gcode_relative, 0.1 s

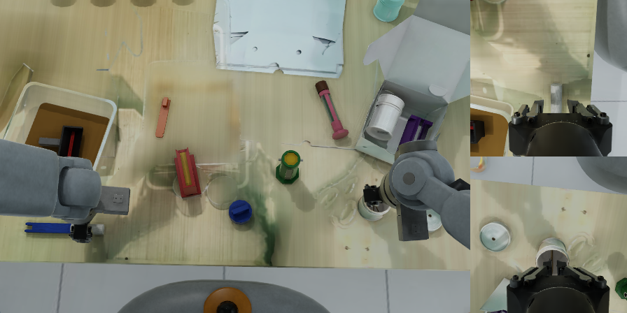R 414 -292 52, 16 1 -99, -10 99 0, 9. L 347 286 27, 0 13 -99, -100 0 0, 42. Camera 91 -19 1251, 32 1 -95, 3 -100 0

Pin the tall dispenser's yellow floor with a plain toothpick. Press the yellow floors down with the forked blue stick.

T1 G91 G1 X0.4 Y0.2 Z-2.3
T2 G91 G1 X-0.2 Y0.7 Z-1.6 A0.1 B0.0 C-0.2 S41.8
